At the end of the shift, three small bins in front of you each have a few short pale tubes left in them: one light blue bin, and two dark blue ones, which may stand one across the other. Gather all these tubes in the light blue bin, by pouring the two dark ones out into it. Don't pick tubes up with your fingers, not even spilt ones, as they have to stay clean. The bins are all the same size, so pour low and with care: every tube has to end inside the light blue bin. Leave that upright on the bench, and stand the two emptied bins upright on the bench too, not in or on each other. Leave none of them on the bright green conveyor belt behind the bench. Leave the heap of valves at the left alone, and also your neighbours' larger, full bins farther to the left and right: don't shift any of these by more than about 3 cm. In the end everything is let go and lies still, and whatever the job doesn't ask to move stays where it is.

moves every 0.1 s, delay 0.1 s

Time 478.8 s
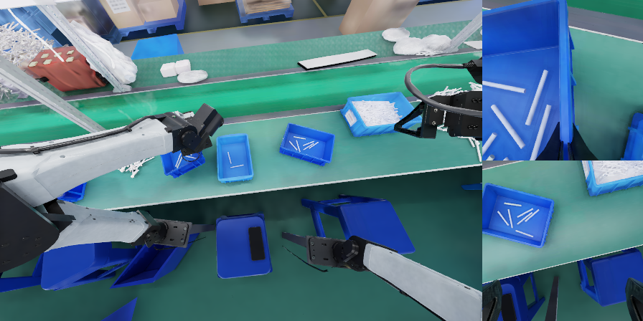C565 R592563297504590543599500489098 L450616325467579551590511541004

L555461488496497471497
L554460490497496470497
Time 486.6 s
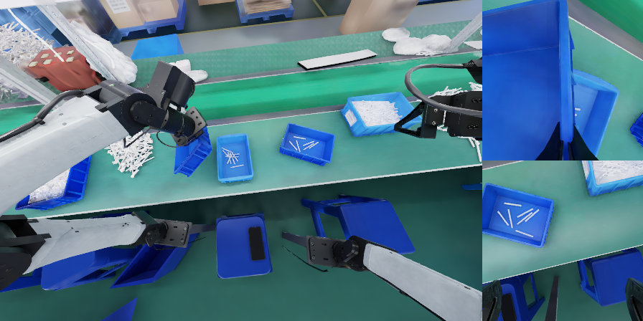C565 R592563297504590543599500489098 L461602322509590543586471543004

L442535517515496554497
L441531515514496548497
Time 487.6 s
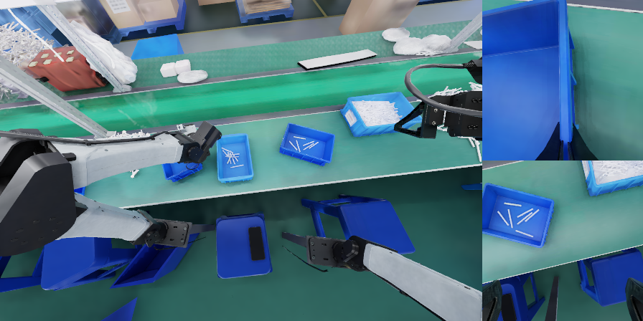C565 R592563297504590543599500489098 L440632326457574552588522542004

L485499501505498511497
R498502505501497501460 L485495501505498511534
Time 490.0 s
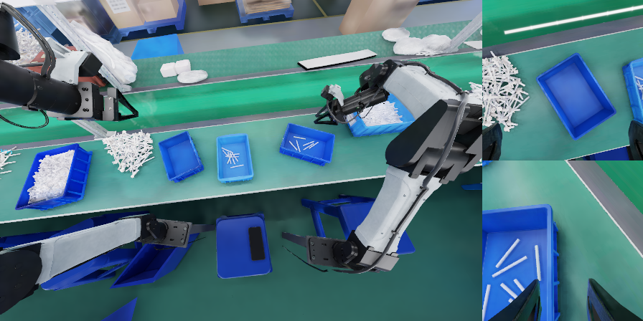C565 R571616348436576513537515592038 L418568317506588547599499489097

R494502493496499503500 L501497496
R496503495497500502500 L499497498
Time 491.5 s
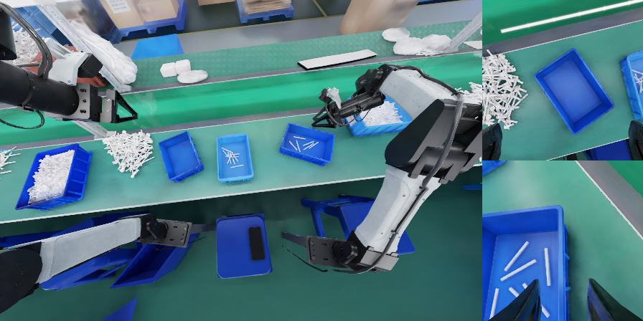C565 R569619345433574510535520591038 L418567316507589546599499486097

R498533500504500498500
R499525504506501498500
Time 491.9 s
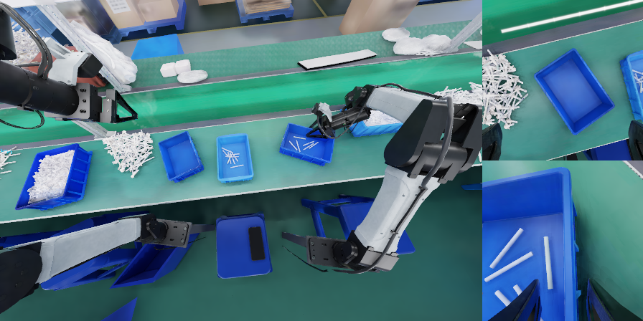C565 R568632342433573508535523591038 L418567316507589546599499486097

R502498508505500498462
R502497506504500498462
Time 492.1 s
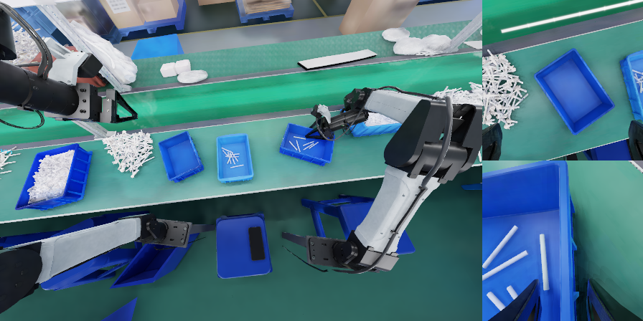C565 R568633343433574509536521591027 L418567316507589546599499486097

R501497502502500499485
R502503501
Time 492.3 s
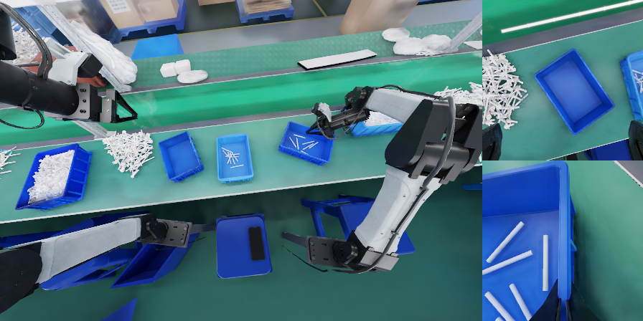C565 R568632343432573510536521591004 L418567316507589546599499486097

R502503502502499498500
R502503502502499498500
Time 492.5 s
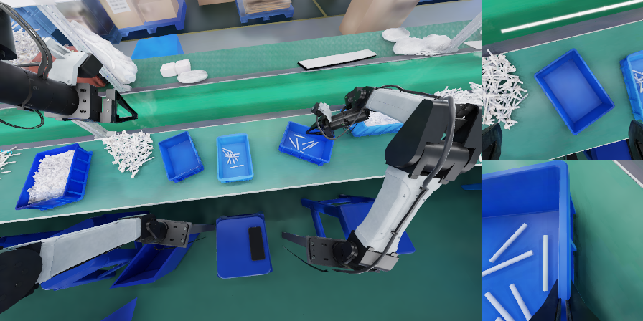C565 R568632343432573510536521591004 L418567316507589546599499486097

R501496498500499498496
R500489495498499500496
R498471495498500498496
R497453495498500496496
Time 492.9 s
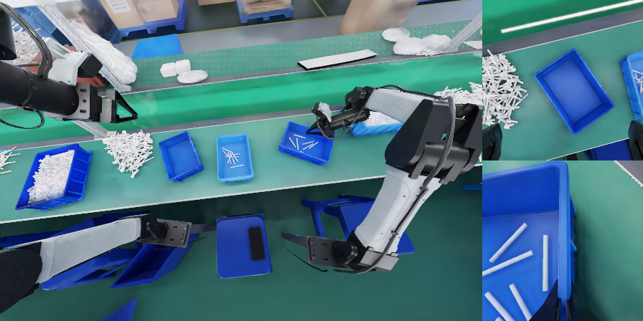C565 R568632343433573510536521591004 L418567316507589546599499486097

R487439500502500490497
R477427506507500484497
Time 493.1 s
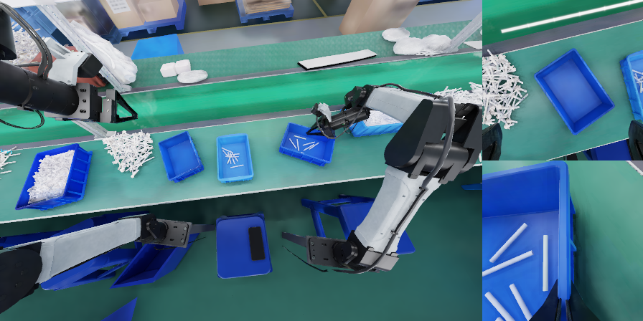C565 R567630342434575507536523591004 L418567316507589546599499486097

R460422508512499479497
R449424510516500476497
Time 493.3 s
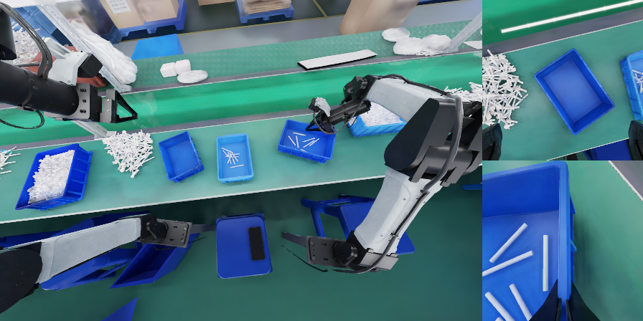C565 R563623343441580508535517592004 L418567316507589546599499486097

R446431505517501474497
R449437502518502473497
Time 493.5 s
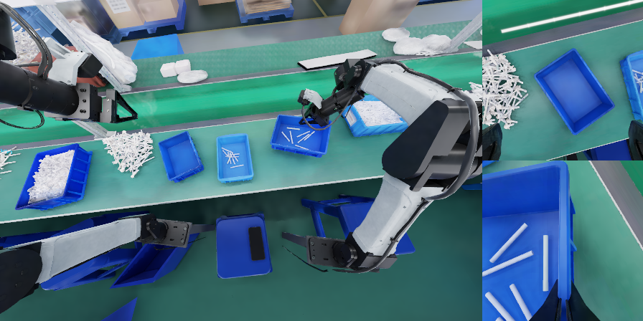C565 R552614343451586511531506595004 L418567316507589546599499486097

R458443500518504475497
R466446499518504478497
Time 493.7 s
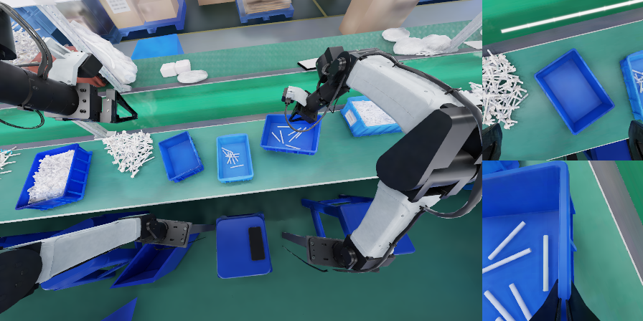C565 R540609342462592514527496596004 L418567316507589546599499486097

R482453500515506484497
R494457503513506490497
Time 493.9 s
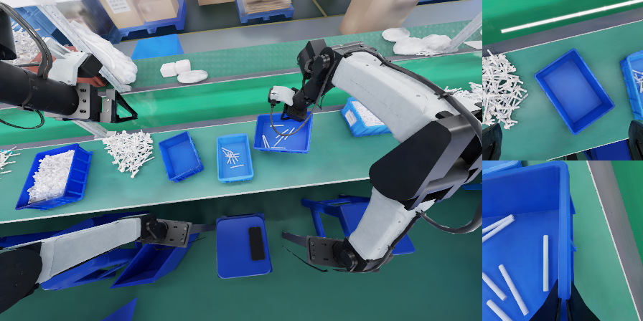C565 R532606341472594518523488597004 L418567316507589546599499486097

R504462504510507495497
R510465505509507499497
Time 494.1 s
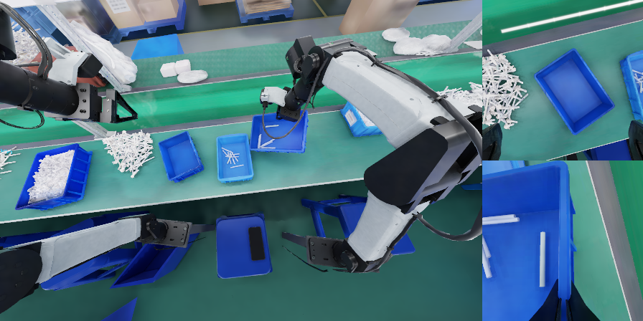C565 R529604340478595521521484596004 L418567316507589546599499486097

R508466505508506501497
R506466505508505502497
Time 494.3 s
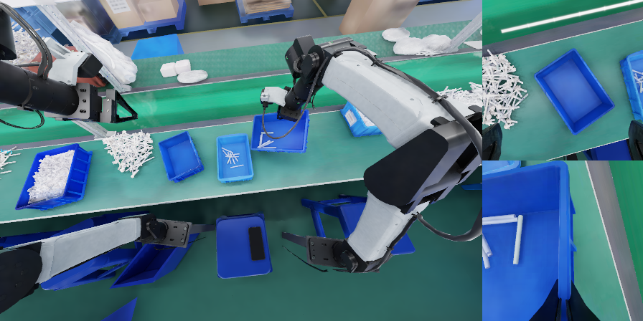C565 R530604340480596522523483596004 L418567316507589546599499486097

R505466504508504502497
R505466504508504502497
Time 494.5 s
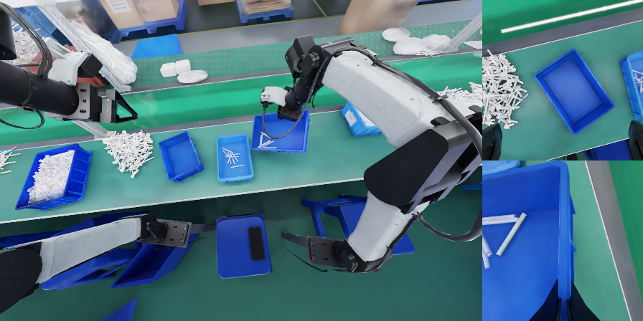C565 R530604340481596522523483596004 L418567316507589546599499486097

R504468504508503502497
R503477504506502502497
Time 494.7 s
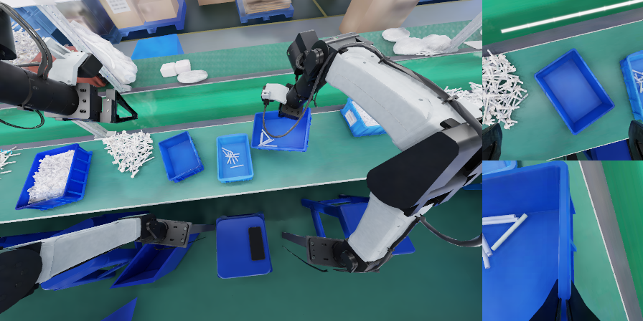C565 R530600341481595525525480595004 L418567316507589546599499486097

R501491503
R500503501
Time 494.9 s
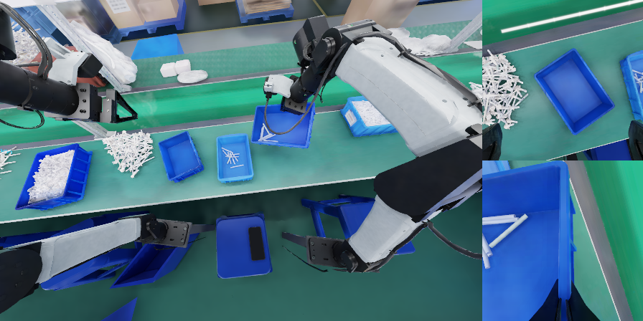C565 R531594341479593530526475593004 L418567316507589546599499486097

R499508500
R499508500
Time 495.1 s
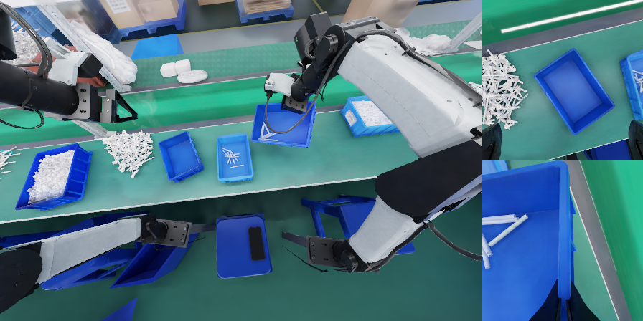C565 R531594341479593531527475593004 L418567316507589546599499486097

R499508501
R499508501
R499508501
R499507501
R499507501
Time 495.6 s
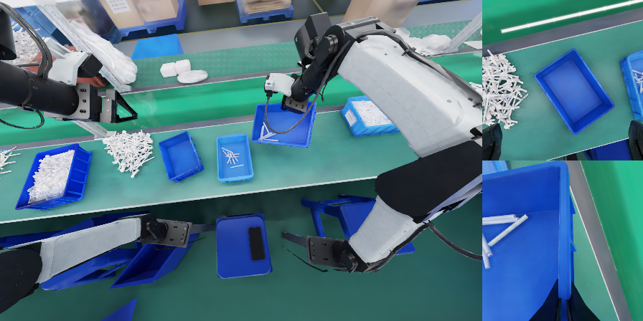C565 R531594341480593531527475593004 L418567316507589546599499486097

R499506500
R499503500
